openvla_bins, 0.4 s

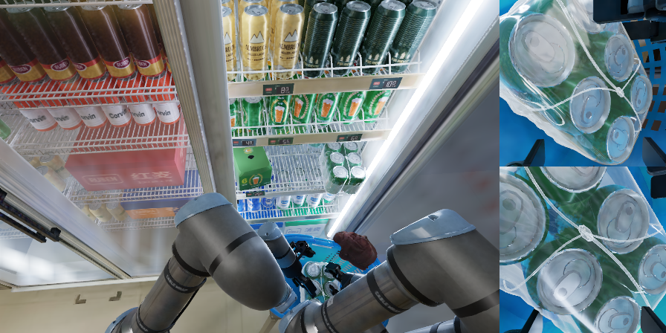R 328 442 1022, -22 27 94, -60 -80 9, 88. L 214 470 986, 49 81 32, 47 7 -88, 87. Camera 890, 0 -60 -80

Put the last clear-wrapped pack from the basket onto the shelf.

127 130 129 132 117 125 254 130 131 131 128 128 128 255
